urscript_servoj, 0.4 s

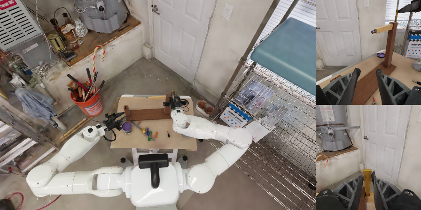R joints 9 -33 -15 -127 103 -3 -65, 545 -134 330, 96 5 -26, 5 -100 -1, 12. L joints 81 8 -57 -121 -79 -8 -15, 425 195 240, 66 -68 -31, -72 -70 0, 31. Camera -99 3 1283, 50 -3 -86, -3 -100 2
servoj([0.1493, -0.5734, -0.2531, -2.2099, 1.7929, -0.0477, -1.1328]) # right
rq_move(220) # right
servoj([1.4180, 0.1437, -0.9895, -2.1098, -1.3795, -0.1446, -0.2658]) # left
rq_move(161) # left

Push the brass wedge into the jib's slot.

servoj([0.1260, -0.5779, -0.2720, -2.2045, 1.7617, -0.0715, -1.1301]) # right
rq_move(255) # right
rq_move(159) # left
